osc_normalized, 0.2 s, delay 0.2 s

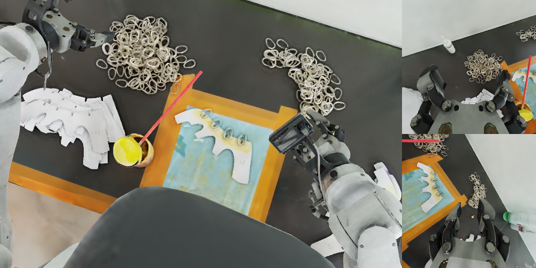R 415 -110 193, 60 51 -61, 79 -48 38, 37. L 453 362 208, 77 -18 -61, -24 -97 -2, 120. Camera 181 7 1038, 16 7 -98, 38 -92 0

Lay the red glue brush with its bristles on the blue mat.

[-0.064, 0.190, -0.021, -0.146, -0.038, 0.319, 0.39, 0.000, 0.000, 0.000, 0.000, 0.000, 0.000, -1.00]
